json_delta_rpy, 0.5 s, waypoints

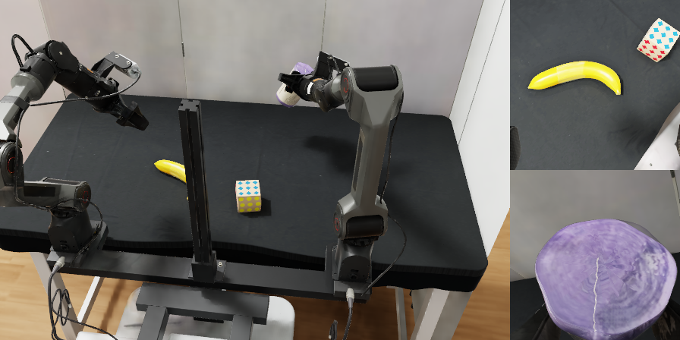R 455 -161 194, 83 35 -44, 15 -89 -43, 54. L 167 198 274, 36 -47 -81, -68 -73 12, 100. Camera -767 -181 979, 74 8 -67, 11 -99 0

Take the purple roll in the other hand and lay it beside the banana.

{"right": {"position": {"x": -51.6, "y": 132.9, "z": -2.4}, "rotation": {"roll": 30.5, "pitch": 4.2, "yaw": 18.3}, "grip": 0.14}, "left": {"position": {"x": 124.9, "y": -64.8, "z": -19.4}, "rotation": {"roll": -12.1, "pitch": -2.7, "yaw": -22.2}}}
